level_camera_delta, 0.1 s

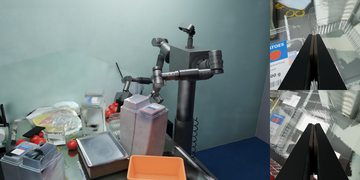R -134 844 1812, -29 72 -63, -72 27 64, 0. L -84 850 1705, -76 63 -14, -13 7 99, 0. Camera 969, 0 34 94, 100 0 0

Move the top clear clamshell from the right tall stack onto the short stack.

R499517499500500499500 L498516500500500500500
